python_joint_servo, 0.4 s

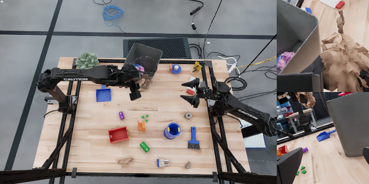R joints -31 7 0 2 -21 13, 73 -226 173, 19 98 -9, 94 -21 -25, 80. L joints 6 93 88 -42 -14 -4, 79 18 250, 30 -61 -73, -94 -30 -15, 19. Camera -312 22 1031, 40 0 -92, 2 -100 0
right.servo_j([-0.535, 0.114, 0.001, 0.030, -0.361, 0.232])
right.gripper.move(0.080)
left.servo_j([0.108, 1.616, 1.534, -0.738, -0.251, -0.062])
left.gripper.move(0.019)

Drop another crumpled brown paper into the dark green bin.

left.servo_j([0.203, 1.583, 1.537, -0.704, -0.272, -0.031])
left.gripper.move(0.000)
